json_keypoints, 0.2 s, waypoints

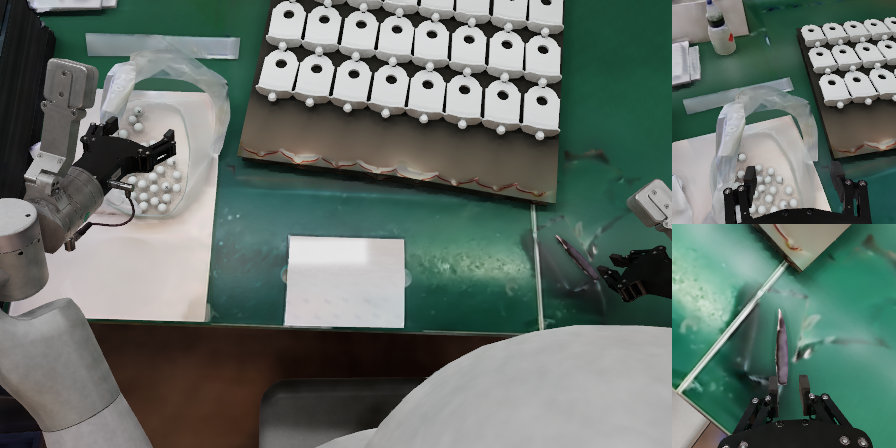R 312 -319 56, 38 31 -87, 63 -77 0, 19. L 464 323 192, 77 -23 -59, -26 -96 3, 71. Camera 109 78 905, 31 0 -95, -2 -100 0
{"right": {"points": [266.5, -356.1, 160.9, 299.6, -304.2, 56.0, 324.5, -334.7, 56.1]}, "left": {"points": [370.9, 350.8, 262.5, 451.7, 279.8, 192.7, 475.6, 367.1, 190.3]}}

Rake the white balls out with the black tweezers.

{"right": {"points": [264.1, -354.9, 158.2, 295.5, -303.6, 52.7, 320.0, -333.0, 52.6]}}
